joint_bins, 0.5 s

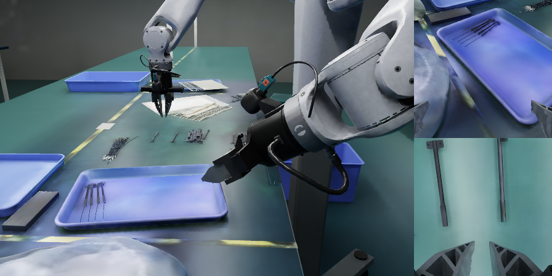R joints 18 -83 -70 -74 82 20 36, 464 -132 68, 0 0 -100, 100 -9 0, 11. L joints 29 28 18 -91 -73 -19 -47, 238 503 162, 69 -40 -61, -47 -88 4, 83. Camera 221 1009 398, 8 -94 -34, -100 -8 -1

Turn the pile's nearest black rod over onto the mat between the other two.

135 136 127 85 136 131 92 32 128 128 128 128 128 128 128 255
